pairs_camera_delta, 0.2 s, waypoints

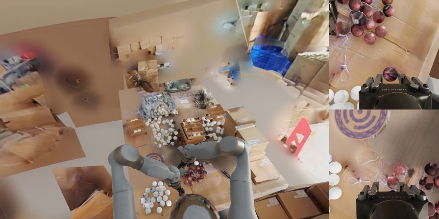R 125 490 1262, -16 70 69, 75 -37 55, 42. L 119 607 1128, 26 73 63, 62 37 -69, 36. Camera 1310, -2 -71 -71

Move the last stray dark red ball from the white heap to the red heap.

R: position x=+13 y=-9 z=+5 rotation rx=+0.4 ry=+1.0 rz=-0.4 grip=-1 | L: position x=+13 y=-4 z=+4 rotation rx=-0.7 ry=-1.5 rz=-2.9 grip=-11
